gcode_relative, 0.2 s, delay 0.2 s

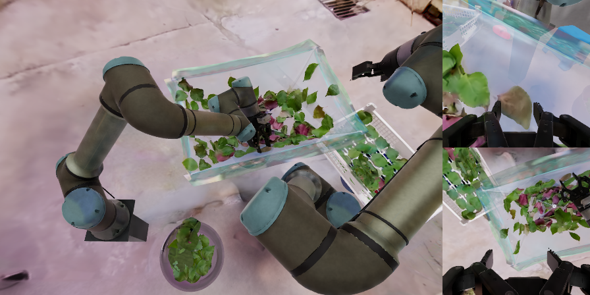R 369 -471 809, 47 1 -88, 0 100 1, 87. L 320 -214 411, -58 -38 -72, -65 74 14, 54. Camera -164 -12 1363, 45 -1 -89, 1 -100 2

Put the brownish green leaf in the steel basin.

T2 G91 G1 X-0.1 Y0.0 Z0.1 A0.0 B0.0 C0.0 S54.1
